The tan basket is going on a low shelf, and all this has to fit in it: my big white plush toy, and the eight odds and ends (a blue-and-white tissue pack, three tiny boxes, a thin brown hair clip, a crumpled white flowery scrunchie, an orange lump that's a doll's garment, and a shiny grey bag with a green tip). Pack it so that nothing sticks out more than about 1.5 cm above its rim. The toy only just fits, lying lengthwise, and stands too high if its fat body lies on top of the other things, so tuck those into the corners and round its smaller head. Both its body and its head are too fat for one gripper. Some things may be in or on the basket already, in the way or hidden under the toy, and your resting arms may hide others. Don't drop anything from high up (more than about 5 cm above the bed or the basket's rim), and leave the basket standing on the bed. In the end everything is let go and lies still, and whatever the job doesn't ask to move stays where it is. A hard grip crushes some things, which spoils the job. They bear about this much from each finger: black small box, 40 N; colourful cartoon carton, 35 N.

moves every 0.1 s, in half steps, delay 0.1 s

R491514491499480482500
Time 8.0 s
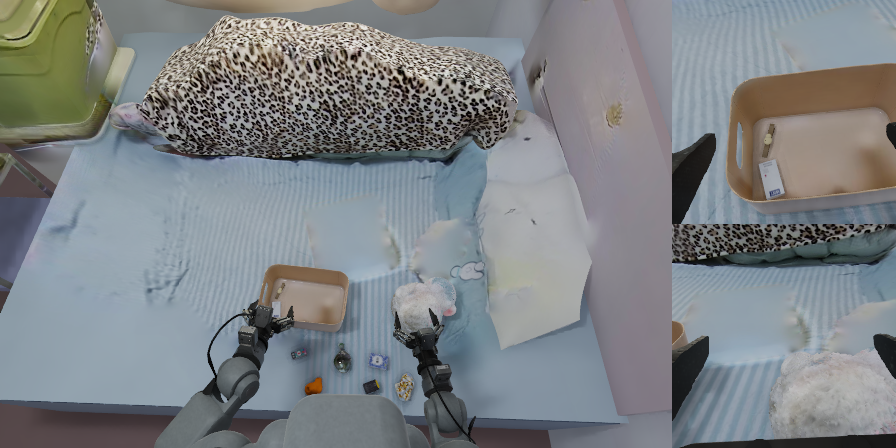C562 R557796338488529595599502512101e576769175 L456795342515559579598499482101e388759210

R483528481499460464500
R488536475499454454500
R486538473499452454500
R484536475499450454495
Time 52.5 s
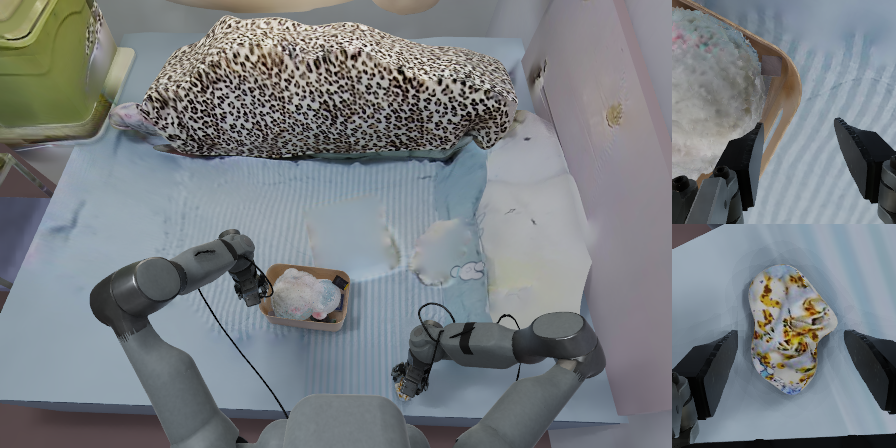C562 R555849288491598481408500540070e621709289 L435812349502600497408500461048e411666301

R502506506502502498460 L458470501500500500509
R500502506500500498469 L480482499500500500506
R502502504500500498485 L490492503
R502502504502500500484e506506494
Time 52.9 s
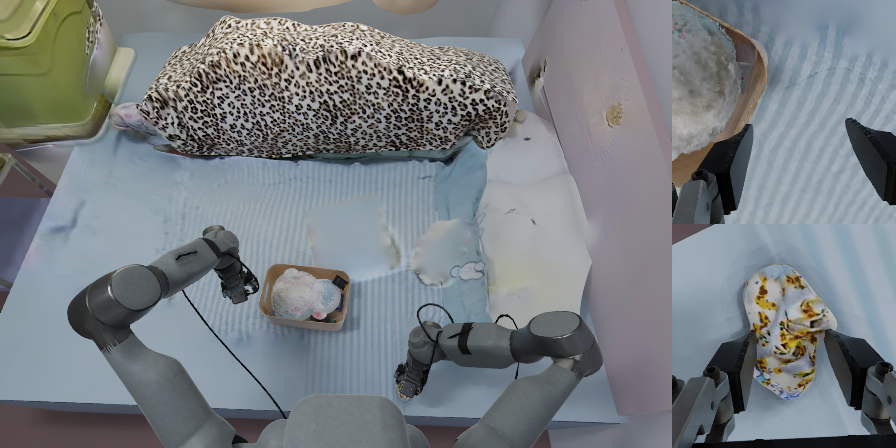C562 R555850288492598481409500540045e620710290 L429807350502600497408501461059e405664297

R502500504502502500484e507506491
R500500504
R500500504
R502500504
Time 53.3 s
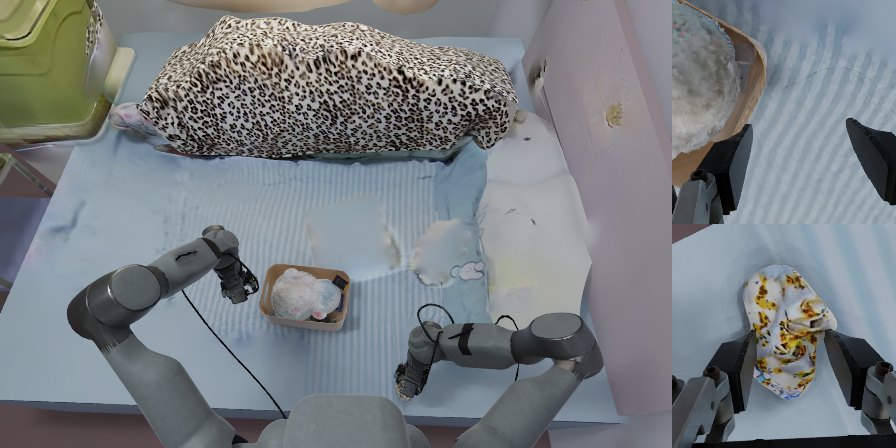C562 R555850288492598481409500541045e621710289 L428807350502600497408501461060e405664297

R502500504
R500500504
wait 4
R502478504
R507456508500498498490
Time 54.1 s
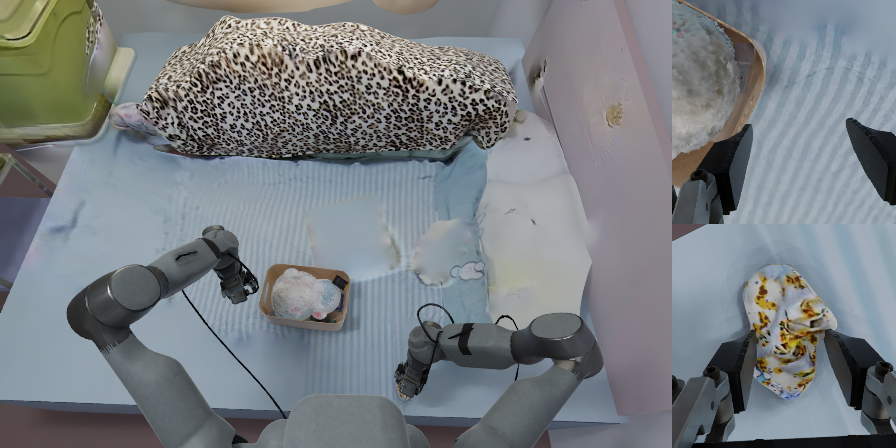C562 R555850289492598482409501541045e621710289 L428807350502600497408501461060e405664296

R490426523504494500490
R472410532504490502490
R438416557506486502490
R413432577508486501490e454484550
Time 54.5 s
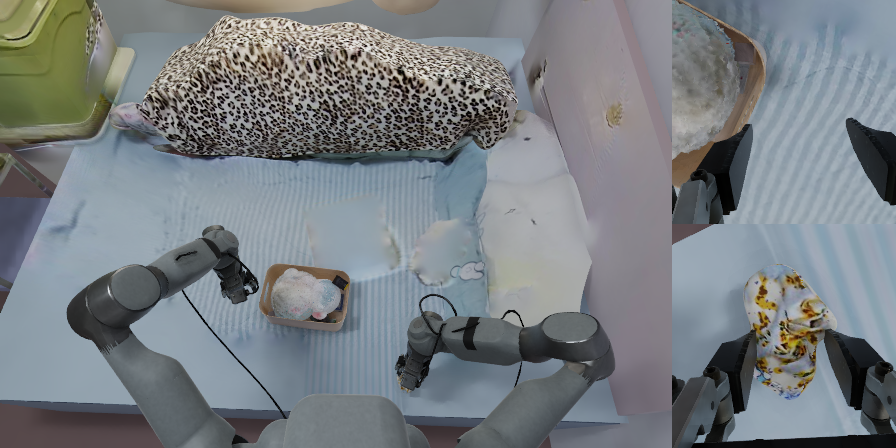C562 R553836294495598483408502539045e621703289 L428807350502600497408501461060e405664296

R397444592508484501490e435496565
R399454596508486499490
R399458594508486499490
R399456594508486499490
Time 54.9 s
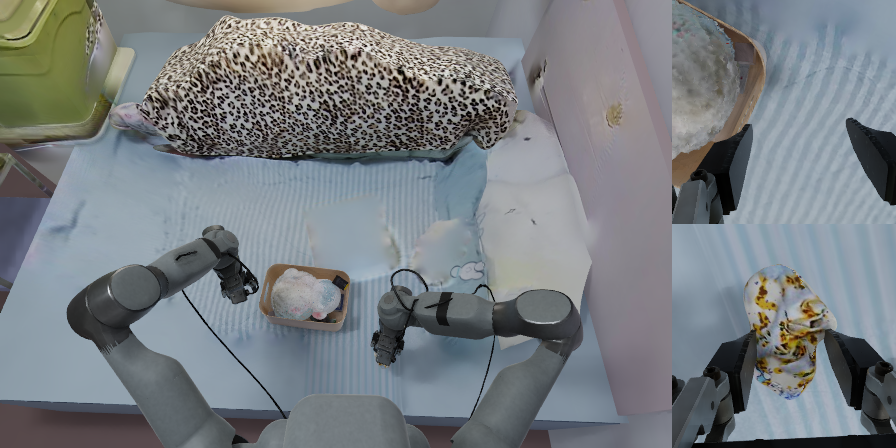C562 R534826311497599488405501530045e608701300 L428807350502600497408501461060e405664296

R399454598508486499490
R399454598508486499490e409502547
R405456595508486497490e413506539
R404460587506488500490
